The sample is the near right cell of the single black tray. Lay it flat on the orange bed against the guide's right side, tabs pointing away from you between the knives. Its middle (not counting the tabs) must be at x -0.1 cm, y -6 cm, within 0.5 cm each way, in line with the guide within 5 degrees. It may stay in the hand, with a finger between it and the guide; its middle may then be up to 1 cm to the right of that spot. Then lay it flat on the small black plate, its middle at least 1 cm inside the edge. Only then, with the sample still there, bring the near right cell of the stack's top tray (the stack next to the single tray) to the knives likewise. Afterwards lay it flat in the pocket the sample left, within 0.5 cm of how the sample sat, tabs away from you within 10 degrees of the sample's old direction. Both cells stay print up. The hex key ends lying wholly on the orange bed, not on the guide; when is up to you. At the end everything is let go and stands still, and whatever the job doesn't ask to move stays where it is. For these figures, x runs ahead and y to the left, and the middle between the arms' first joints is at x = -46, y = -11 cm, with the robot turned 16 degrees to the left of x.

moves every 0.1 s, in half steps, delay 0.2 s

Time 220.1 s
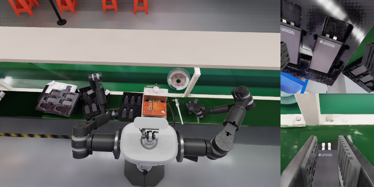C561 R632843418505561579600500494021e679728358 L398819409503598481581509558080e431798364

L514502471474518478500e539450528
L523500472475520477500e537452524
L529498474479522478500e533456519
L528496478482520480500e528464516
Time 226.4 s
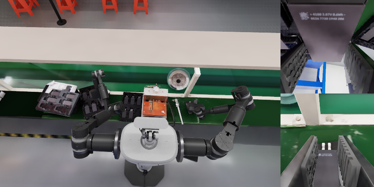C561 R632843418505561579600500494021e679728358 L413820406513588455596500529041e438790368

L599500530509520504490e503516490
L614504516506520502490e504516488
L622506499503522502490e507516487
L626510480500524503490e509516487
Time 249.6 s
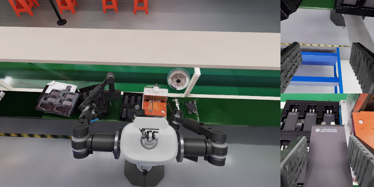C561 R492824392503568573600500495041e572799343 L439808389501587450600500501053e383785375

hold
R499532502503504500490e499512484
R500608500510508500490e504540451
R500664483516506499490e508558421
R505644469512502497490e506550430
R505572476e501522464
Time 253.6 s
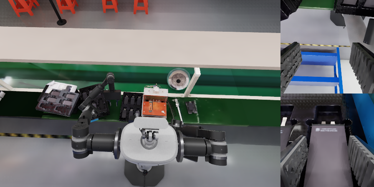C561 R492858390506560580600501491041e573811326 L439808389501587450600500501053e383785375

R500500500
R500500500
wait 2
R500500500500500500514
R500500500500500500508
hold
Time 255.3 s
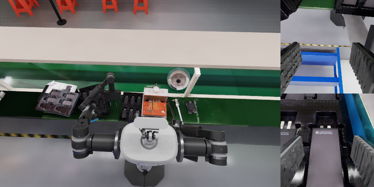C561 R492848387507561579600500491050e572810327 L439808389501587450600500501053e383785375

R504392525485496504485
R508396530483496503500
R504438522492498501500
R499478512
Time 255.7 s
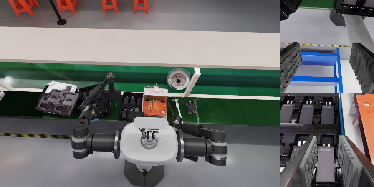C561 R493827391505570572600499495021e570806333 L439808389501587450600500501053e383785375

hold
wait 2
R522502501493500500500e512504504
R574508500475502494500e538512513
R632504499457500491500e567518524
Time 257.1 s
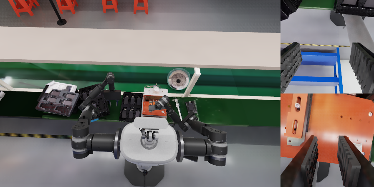C561 R537818388505593536599491509021e595808343 L439808389501587450600500501053e383785375

hold
R519510504494498498500e513502499
R570536516482494494500e552510500
R632560526473490493500e601518497
R680566532469488492500e635516492
R694554529470488493500e643510487
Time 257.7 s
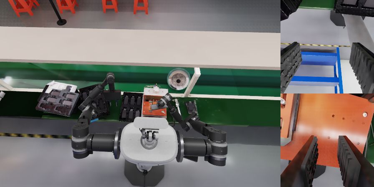C561 R549824391505597525598491517021e604809343 L439808389501587450600500501053e383785375

R673534524480490498500e624500486
R618516514490496497500e585498488
R554506504e536498494
R512502501
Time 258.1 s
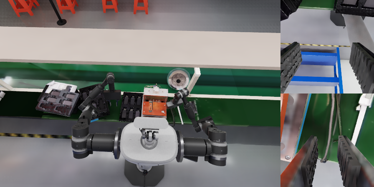C561 R582832396506599510596491526021e625811342 L439808389501587450600500501053e383785375

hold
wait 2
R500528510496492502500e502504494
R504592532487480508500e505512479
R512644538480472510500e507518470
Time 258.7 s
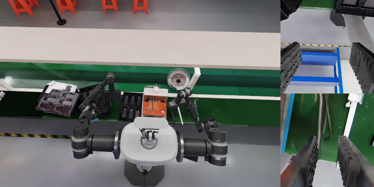C561 R583834397506599510595492529021e629811340 L439808389501587450600500501053e383785375

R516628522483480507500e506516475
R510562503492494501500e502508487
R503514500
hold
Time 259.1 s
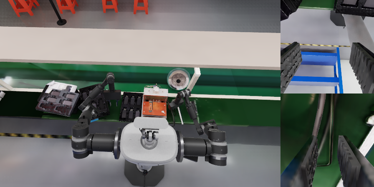C561 R585857402500600499590500543021e630813336 L439808389501587450600500501053e383785375

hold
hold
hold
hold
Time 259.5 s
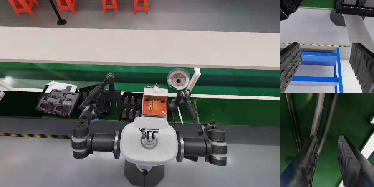C561 R585857402500600499590500543021e630814335 L439808389501587450600500501053e383785375

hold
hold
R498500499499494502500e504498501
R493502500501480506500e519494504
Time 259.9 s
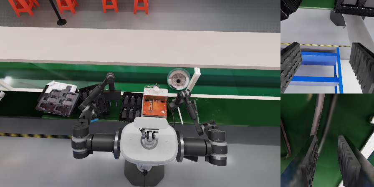C561 R585857402500600499590500543021e630813335 L439808389501587450600500501053e383785375

R487502501502464511500e536488504
R488504496502450514500e552480506
R490504490503442517500e565474505
R492504484503438520500e574468504
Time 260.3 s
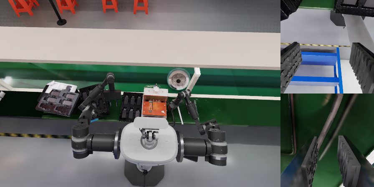C561 R581857402491600500576507565021e636811336 L439808389501587450600500501053e383785375

R495502479505440521500e576464504
R500500476504444522500e575462502
R504496474503450520500e567462499
R508494476503462517500e557466500
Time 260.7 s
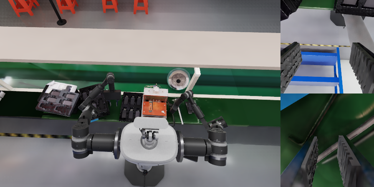C561 R577857397474597495537514592021e650805337 L439808389501587450600500501053e383785375

R507494480502472514500e544472497
R508498489501484508500e528482498
R507500497e511492498
hold
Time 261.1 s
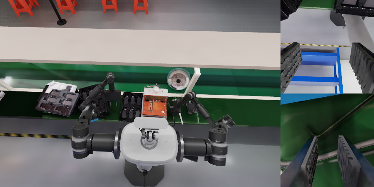C561 R577855393466593490514515598021e659800337 L439808389501587450600500501053e383785375

hold
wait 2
R497500498502496501500e500498503
R489500492501484506500e504492505
R481502486502468511500e508484513
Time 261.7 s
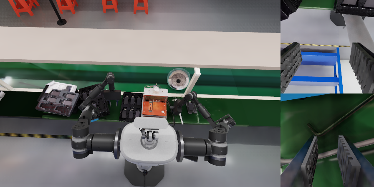C561 R578855393465593490513515598021e660798337 L439808389501587450600500501053e383785375

R477502481507458515500e513476517
R478500479507454517500e515472516
R481500479507454517500e516470519
R486500482509458519500e516470519
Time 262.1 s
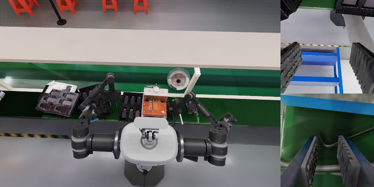C561 R572855389459589482482511598021e662795340 L439808389501587450600500501053e383785375

R491500486507464517500e517472515
R497502490506474512500e512478511
R499500494505486506500e507486507
R501500498500494503500e503494502
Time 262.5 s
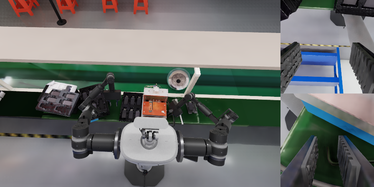C561 R570855385453585476455501589021e665790343 L439808389501587450600500501053e383785375

hold
hold
hold
hold
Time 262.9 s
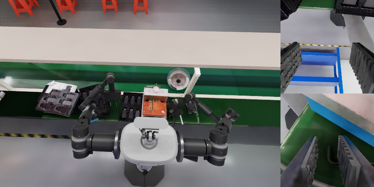C561 R570856385453585475453500588021e665789343 L439808389501587450600500501053e383785375

R500510500e500504497
R502528501e495510494
R500534500e493512493
R498518499e496506495
R498504499
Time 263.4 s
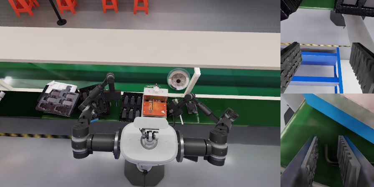C561 R570859386453585475453500588021e665789343 L439808389501587450600500501053e383785375

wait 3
R501502498
hold
R500502497
hold
R500504497
R500506500
R500506500
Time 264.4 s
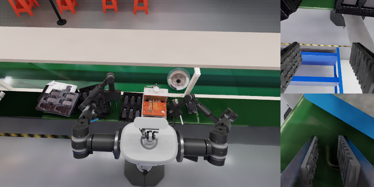C561 R570860386453585475453500588021e664790343 L439808389501587450600500501053e383785375

R500504500
R501504498
R501504498
R500504500
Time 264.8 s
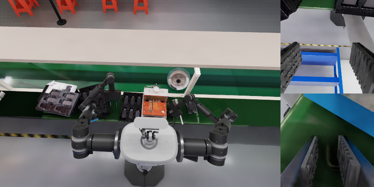C561 R570861386453584475453500588021e664790343 L439808389501587450600500501053e383785375

R500506500
R500506500
R500504500
R501504498
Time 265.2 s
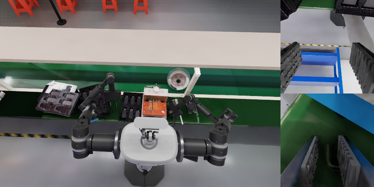C561 R570862386453585475453500588021e664791343 L439808389501587450600500501053e383785375

R500504497
R500500500
R500500500
R500500500
R501498498
R501496498
hold
R501500498500500500480
R501502498500500500480
R502500501500500500494
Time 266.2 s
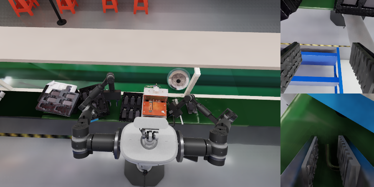C561 R570862386453584475453500588006e664791343 L439808389501587450600500501053e383785375

hold
hold
hold
R501498496500510500497
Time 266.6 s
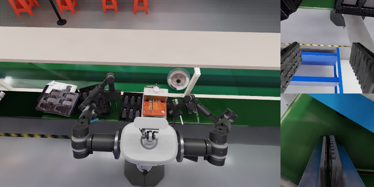C561 R570862386453584475453500588004e665791342 L439808389501587450600500501053e383785375

R502496494500520500497
R506498492500524500497
R507500493500526500497
R507500493500526500497
R506500492500524500497
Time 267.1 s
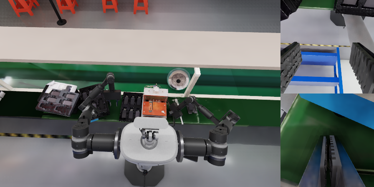C561 R571861385449584483469500595004e669791337 L439808389501587450600500501053e383785375

R505484484500516500497
R504468478500510500497
R502450474500508500497
R501438471500508500497
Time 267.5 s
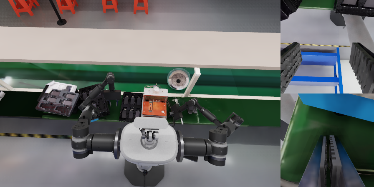C561 R571858382447584490483501598004e674789333 L439808389501587450600500501053e383785375

R503460482
R504488495
hold
hold
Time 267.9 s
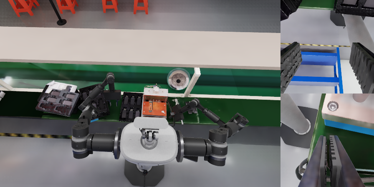C561 R571850377447584492486501599004e678786331 L439808389501587450600500501053e383785375

R499498502e498498503
R496492502500504497497e497494510
R493482503496508495497e496488519
R489472505495510494497e494482528
R487466508494512491497e491476536
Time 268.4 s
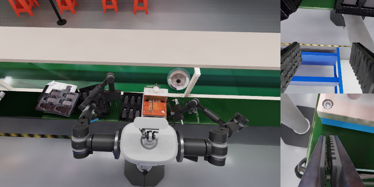C561 R571849378448585493490503599004e678785333 L439808389501587450600500501053e383785375

R485460507494514491497e492470541
R487456508495518489497e491464543
R491454509495520486497e490460547
R493452507496520485497e489454549
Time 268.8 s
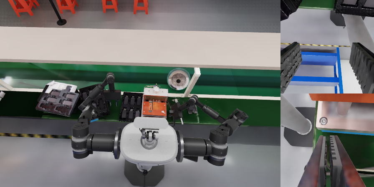C561 R569842379454589494503509600004e676779341 L439808389501587450600500501053e383785375

R494452508499522484497e489450549
R499452509501524486497e490448545
R503456510502524487497e491448540
R506460509502522487497e490450537
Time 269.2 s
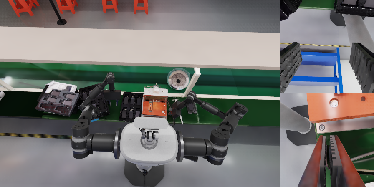C561 R568832380463593498522511597004e674770349 L439808389501587450600500501053e383785375

R507462507502520487497e490452535
R506466509505518489497e490458527
R504474508506516492497e492464521
R505480504504512495497e497472515
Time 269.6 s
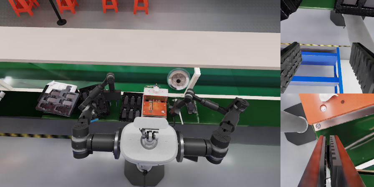C561 R570825382472596505539507592004e673761356 L439808389501587450600500501053e383785375

R503488502502506497497e499482509
R502494501e498492503
R500498500
hold
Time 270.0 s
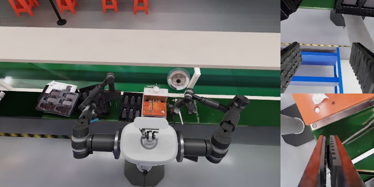C561 R570823382475597508544504589004e672757358 L439808389501587450600500501053e383785375

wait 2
R493502503e495500504
R478508506503506502497e485498514
R457514511506512505497e472494524
R439518513509514504497e457490535
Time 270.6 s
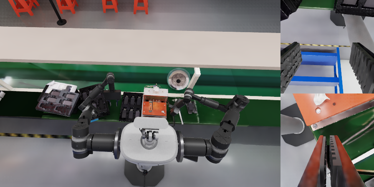C561 R568823382475596510546503589004e670756360 L439808389501587450600500501053e383785375

R423518514513516507497e443488545
R411518510515516511497e436482547
R409518506513514512497e431478547
R410518501512510514497e428474544
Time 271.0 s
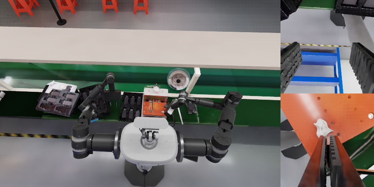C561 R554827386471593522558499581004e660754367 L439808389501587450600500501053e383785375

R414516497511506515497e431472541
R424512492509504514497e435472535
R438510490509502511497e443476528
R453508490506500509497e453480520
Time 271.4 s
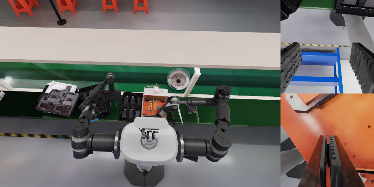C561 R536831386463588531565500576004e648749375 L439808389501587450600500501053e383785375

R471504492504500505497e472488512
R490500497e486494505
hold
hold
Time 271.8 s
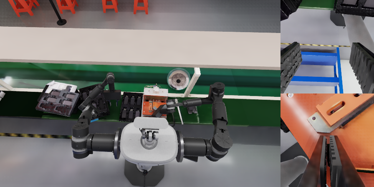C561 R530831385459585534565501576004e641746378 L439808389501587450600500501053e383785375

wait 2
R502502501
R500502503
R502502504
R502504504
R502504501e496484505
R500504500e494480505
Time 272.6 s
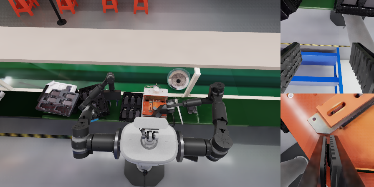C561 R530832385459585534565501576004e640746378 L439808389501587450600500501053e383785375

R500502503
R502504501
R500504500
R500504500
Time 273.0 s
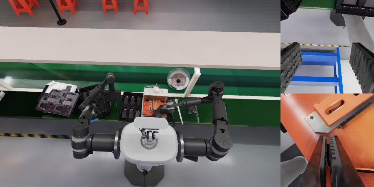C561 R530833385459585534565501576004e640744379 L439808389501587450600500501053e383785375

Re495486504
R500504500e492482504
R499504502
R500500500
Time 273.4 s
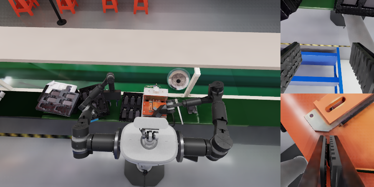C561 R530833385459585534565501576004e639743379 L439808389501587450600500501053e383785375

R500500500
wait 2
R500500500500500500514
R500500500500500500512
R500500500500500500505
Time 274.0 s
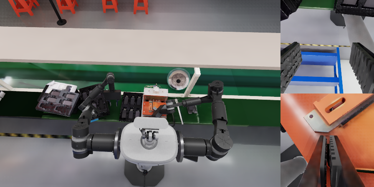C561 R530833385459585534565501576010e639742380 L439808389501587450600500501053e383785375

hold
hold
hold
R505474496500500500540
R507448493500500500540
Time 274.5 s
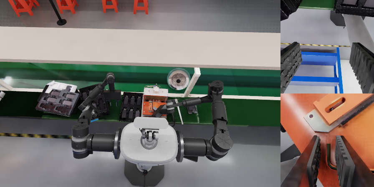C561 R530833385459585534565501576016e639740380 L439808389501587450600500501053e383785375

R517422487502500501529
R526410482502500501509
R519444491e514438498
R506482502e500468500
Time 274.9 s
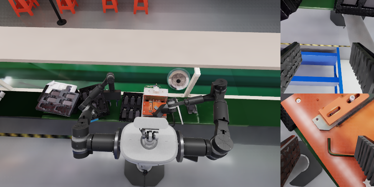C561 R534820382460585534565501576059e641734380 L439808389501587450600500501053e383785375

hold
hold
hold
hold
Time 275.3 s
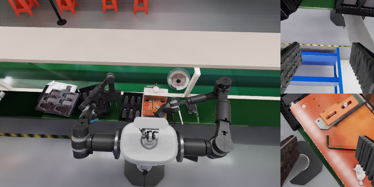C561 R534817382459585534565501576059e643728379 L439808389501587450600500501053e383785375

hold
hold
hold
hold
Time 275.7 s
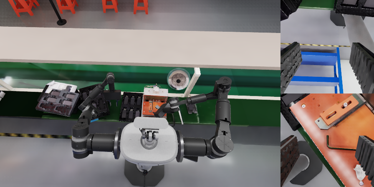C561 R534817382459585534565501576059e643728379 L439808389501587450600500501053e383785375

hold
hold
hold
hold
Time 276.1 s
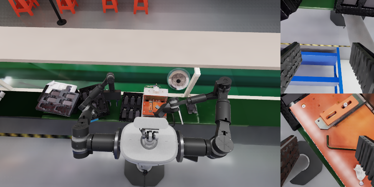C561 R534817382459585534565501576059e643728379 L439808389501587450600500501053e383785375

hold
hold
hold
hold
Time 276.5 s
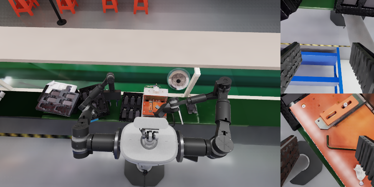C561 R534817382459585534565501576059e643728379 L439808389501587450600500501053e383785375

done
